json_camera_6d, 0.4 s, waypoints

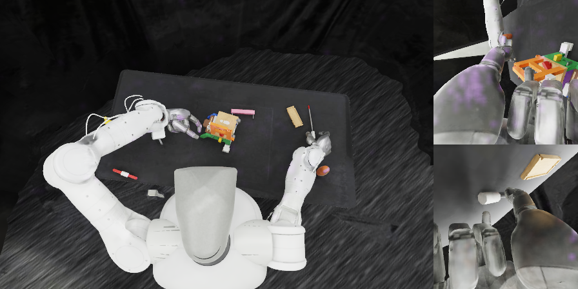R 482 -50 1335, -4 -35 93, -100 -2 -5, 42, tips -48 -71 200, -47 -123 201, -24 -78 98, -3 -82 92, 18 -87 80. L -79 -44 1082, 63 69 36, 11 -54 83, 36, tips -47 71 198, -46 115 198, -25 75 101, -5 78 96, 15 80 86. Camera 1288, -1 -30 -96
{"right": {"position": [0.482, -0.050, 1.335], "rotation": [-0.037, 0.935, 0.351, -0.999, -0.021, -0.050], "gripper": 0.042, "thumb": [-0.048, -0.071, 0.200], "index": [-0.047, -0.123, 0.201], "middle": [-0.024, -0.078, 0.098], "ring": [-0.003, -0.082, 0.092], "little": [0.018, -0.087, 0.080]}, "left": {"position": [-0.079, -0.044, 1.082], "rotation": [-0.770, 0.482, 0.418, 0.112, -0.542, 0.833], "gripper": 0.036, "thumb": [-0.047, 0.071, 0.198], "index": [-0.046, 0.115, 0.198], "middle": [-0.025, 0.075, 0.101], "ring": [-0.005, 0.078, 0.096], "little": [0.015, 0.080, 0.086]}}

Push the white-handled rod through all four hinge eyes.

{"right": {"position": [0.482, -0.053, 1.348], "rotation": [-0.032, 0.938, 0.345, -0.999, -0.014, -0.053], "gripper": 0.034, "thumb": [-0.047, -0.073, 0.200], "index": [-0.046, -0.121, 0.201], "middle": [-0.024, -0.078, 0.098], "ring": [-0.003, -0.082, 0.092], "little": [0.018, -0.087, 0.080]}, "left": {"position": [-0.079, -0.044, 1.082], "rotation": [-0.770, 0.482, 0.418, 0.113, -0.542, 0.833], "gripper": 0.038, "thumb": [-0.046, 0.071, 0.198], "index": [-0.046, 0.115, 0.198], "middle": [-0.025, 0.075, 0.101], "ring": [-0.005, 0.078, 0.096], "little": [0.015, 0.081, 0.086]}}
